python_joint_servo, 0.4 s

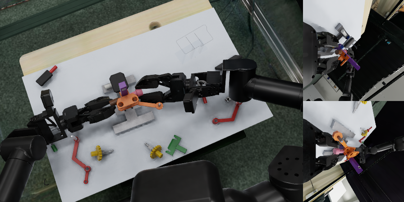R joints -46 -62 77 -102 -5 -23 9, 432 -54 74, 34 89 -31, 71 -3 71, 28. L joints -47 47 -70 -77 82 18 -62, 429 53 73, -1 -100 -3, -71 -2 70, 39. Camera 131 40 1046, 25 -12 -96, -39 -92 1
right.servo_j([-0.811, -1.085, 1.343, -1.774, -0.089, -0.397, 0.157])
right.gripper.move(0.028)
left.servo_j([-0.824, 0.823, -1.222, -1.336, 1.433, 0.308, -1.081])
left.gripper.move(0.039)

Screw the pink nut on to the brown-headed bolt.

right.servo_j([-0.812, -1.087, 1.343, -1.774, -0.089, -0.398, 0.157])
right.gripper.move(0.000)
left.servo_j([-0.918, 0.706, -1.160, -1.079, 1.762, 1.009, -0.952])
left.gripper.move(0.040)
